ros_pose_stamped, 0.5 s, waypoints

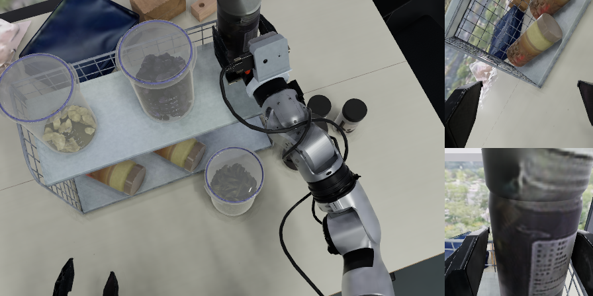R 498 -142 289, 99 10 6, 10 -100 0, 62. L 246 187 117, 92 -32 -21, -35 -49 -80, 79. Camera 128 7 846, 32 -11 -94, -32 -95 0
right_pose: {position: {x: 0.4978, y: -0.1416, z: 0.2891}, orientation: {x: -0.683, y: -0.032, z: -0.729, w: 0.037}}
right_gripper: {position: 0.0619}
left_pose: {position: {x: 0.2462, y: 0.1872, z: 0.1166}, orientation: {x: -0.623, y: 0.468, z: -0.597, w: 0.192}}
left_gripper: {position: 0.0791}

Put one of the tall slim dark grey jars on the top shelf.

right_pose: {position: {x: 0.4970, y: -0.1393, z: 0.2893}, orientation: {x: -0.683, y: -0.036, z: -0.728, w: 0.037}}
right_gripper: {position: 0.0507}
left_pose: {position: {x: 0.2461, y: 0.1870, z: 0.1168}, orientation: {x: -0.624, y: 0.468, z: -0.596, w: 0.191}}
left_gripper: {position: 0.0798}
